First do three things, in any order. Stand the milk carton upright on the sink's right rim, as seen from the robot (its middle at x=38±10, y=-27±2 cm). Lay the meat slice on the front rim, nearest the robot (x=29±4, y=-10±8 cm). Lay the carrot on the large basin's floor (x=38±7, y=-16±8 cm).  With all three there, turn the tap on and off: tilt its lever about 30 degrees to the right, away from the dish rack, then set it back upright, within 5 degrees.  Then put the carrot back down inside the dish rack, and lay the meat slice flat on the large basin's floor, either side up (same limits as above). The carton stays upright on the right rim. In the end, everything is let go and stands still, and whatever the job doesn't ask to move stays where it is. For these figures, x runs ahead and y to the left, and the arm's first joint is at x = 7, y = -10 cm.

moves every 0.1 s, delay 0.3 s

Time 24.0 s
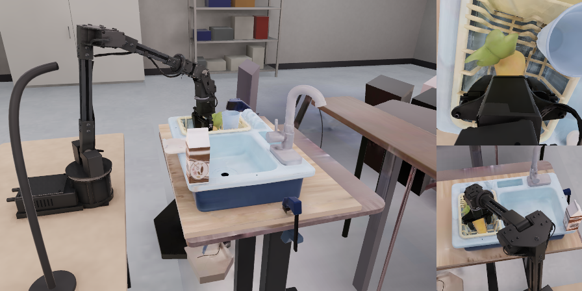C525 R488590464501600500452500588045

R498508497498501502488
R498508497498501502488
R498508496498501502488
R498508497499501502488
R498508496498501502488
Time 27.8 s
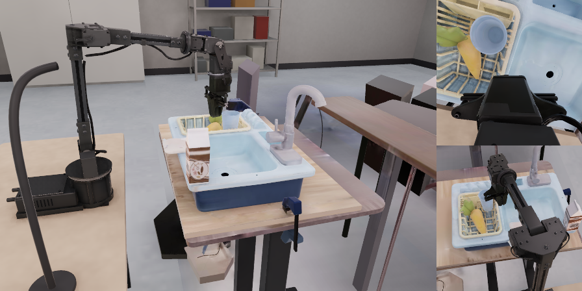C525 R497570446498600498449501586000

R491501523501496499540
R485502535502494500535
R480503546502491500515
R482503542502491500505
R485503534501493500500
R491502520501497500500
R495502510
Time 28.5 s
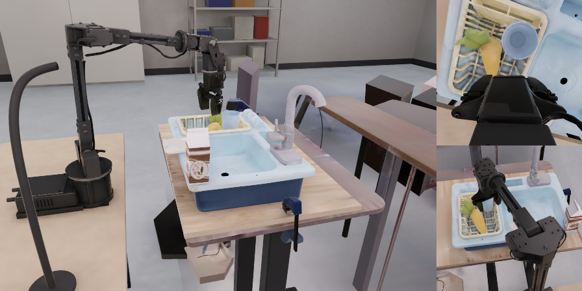C525 R491570459500600501442500581045

R498499506
R498500505
R498500504
R498500504
R499499503
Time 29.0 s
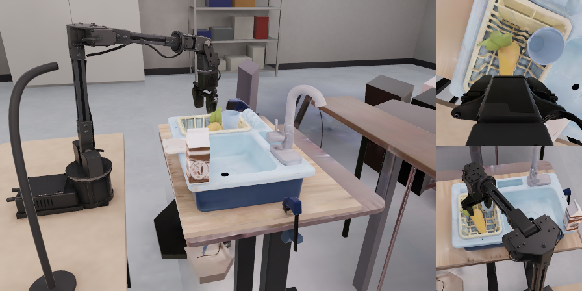C525 R490571463500600501440500580046

R500500502
hold
hold
hold
hold
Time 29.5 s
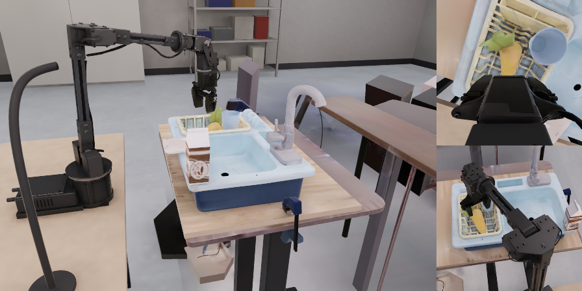C525 R489571464500600501440499580046

R504512500503499495505
R507524500506498489505
R505538497505498490500
R505544496504498491500
R502535495501499495500
R499526494
R500518495
R500516495
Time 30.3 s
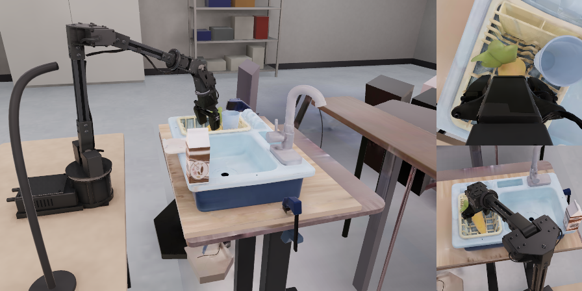C525 R492587466516598513439499579050

R500511494
R500505495
R501502496
R501502495
R500502496
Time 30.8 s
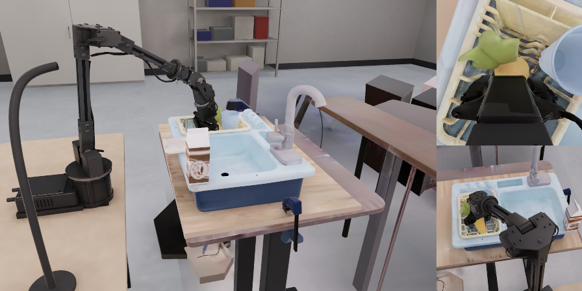C525 R492593466516598513439499579050

R500502495
R501501496
R500501498
hold
hold
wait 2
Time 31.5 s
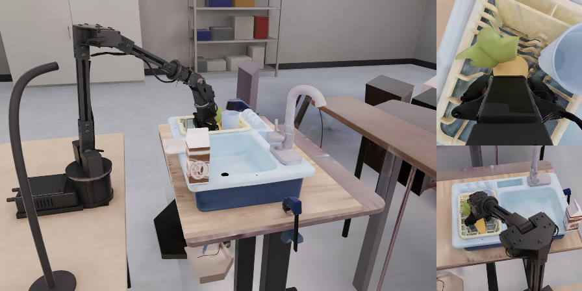C525 R492593465516598512439500579050

R500500499500499500494
R501500500500500500494
R501500500500501500488
R500500500501500500488
R500500500501500500488
R501499499500501500488
R501499499500500500488
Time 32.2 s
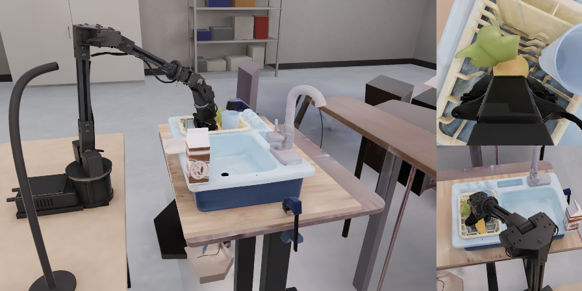C525 R492593465516598512438501578036

R500500500501500500488
R500499501500500500488
R500499500500500500494
R500500500500500500494
R500500501500500500494
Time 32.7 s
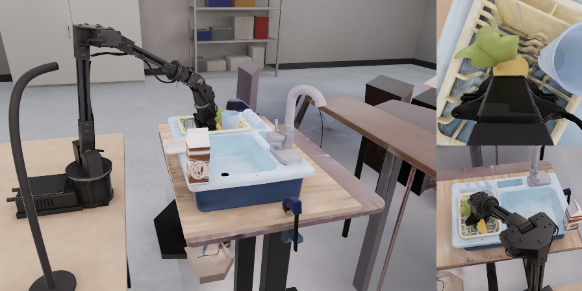C525 R492594465516598512438501579028

R499500501500500500504
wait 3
R500491500
R500482500
R500465500
R502449501
R504444498
